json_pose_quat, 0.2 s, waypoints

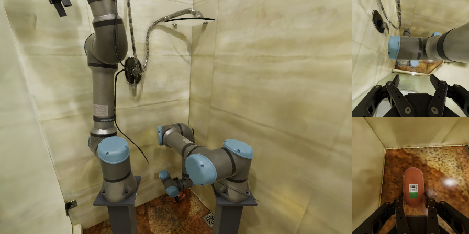R 433 -6 28, 18 -30 -94, -86 -51 0, 53. L 41 357 1245, 6 -28 -96, -74 -66 15, 87. Camera -564 5 1112, 94 -1 -35, 0 -100 1
{"right": {"position": [0.433, -0.006, 0.028], "rotation": [0.088, 0.853, -0.489, 0.157], "gripper": 0.053}, "left": {"position": [0.041, 0.357, 1.245], "rotation": [0.118, 0.907, -0.396, 0.087], "gripper": 0.087}}

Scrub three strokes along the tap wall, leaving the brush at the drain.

{"right": {"position": [0.434, -0.010, 0.027], "rotation": [0.089, 0.853, -0.490, 0.157], "gripper": 0.013}, "left": {"rotation": [0.117, 0.907, -0.395, 0.087], "gripper": 0.088}}
